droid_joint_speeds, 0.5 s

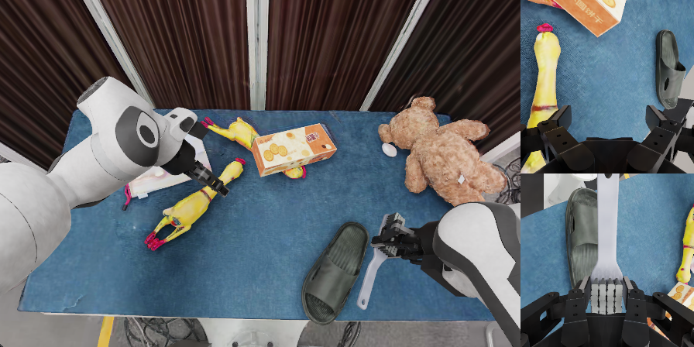R joints -5 -23 -12 -158 28 125 125, 353 -265 203, 4 47 -88, 41 80 44, 36. L joints 17 10 -20 -128 -35 121 9, 484 112 167, -19 -53 -83, -51 -66 54, 85. Camera 232 -6 890, 37 1 -93, 5 -100 0

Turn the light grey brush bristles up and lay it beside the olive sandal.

[-0.09, 0.24, 0.07, -0.05, -0.21, 0.33, 0.07, 1.00, -0.06, -0.02, 0.00, -0.04, 0.22, 0.19, -0.07, 0.00]
